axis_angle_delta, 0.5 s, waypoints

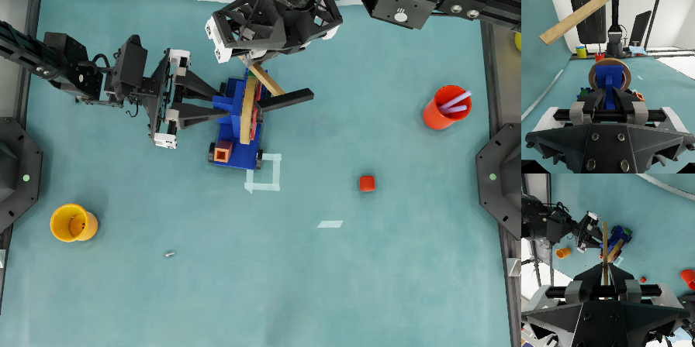R 115 11 238, -4 31 -95, 38 -88 -30, 10. L 105 65 87, -12 -99 -11, -99 12 0, 12. Camera -151 8 782, 21 -1 -98, 1 -100 1

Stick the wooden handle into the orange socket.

right position: -6.7 2.7 3.2; rotation: -0.36 0.76 -0.54 17.3; gripper: 0.0
left position: 0.0 0.0 0.0; gripper: 0.0
